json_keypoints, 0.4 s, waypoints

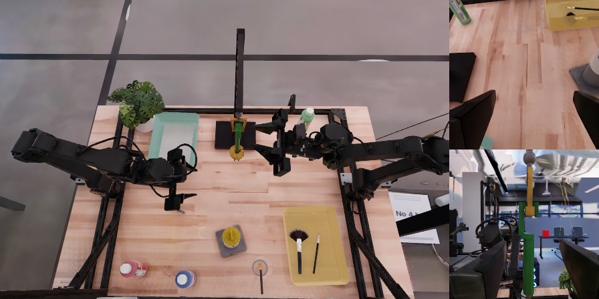R 34 -56 403, 3 94 34, 100 -4 1, 49. L -28 122 214, 10 -73 -68, -99 -2 -13, 72. Camera -296 12 1025, 43 2 -90, 1 -100 -1
{"right": {"points": [29.9, -168.8, 362.1, -0.2, -54.6, 402.5, 68.3, -57.3, 402.9]}, "left": {"points": [-40.9, 209.6, 295.6, -74.0, 121.3, 208.3, 17.1, 123.0, 220.4]}}

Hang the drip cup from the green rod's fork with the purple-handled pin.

{"right": {"points": [30.0, -168.8, 362.1, -0.6, -54.6, 402.5, 69.0, -57.4, 402.9]}, "left": {"points": [-45.4, 290.2, 188.8, -92.8, 235.1, 82.9, -6.8, 207.3, 98.6]}}
